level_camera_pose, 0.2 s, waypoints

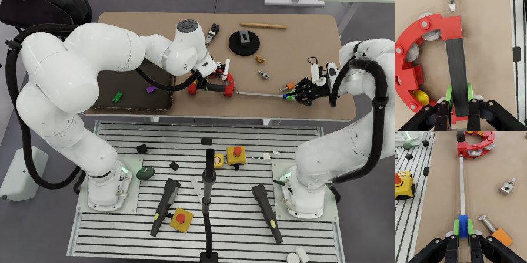R 386 1042 629, -81 58 8, 9 0 100, 16. L 21 1015 664, 18 98 -2, -10 0 -100, 27. Camera 1073, -1 91 41, 100 1 0
R597761407419558508509500600016 L505754416518598498490500400027

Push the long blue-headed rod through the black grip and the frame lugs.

R597761407419558508509500600000 L506755416518598498490500401000
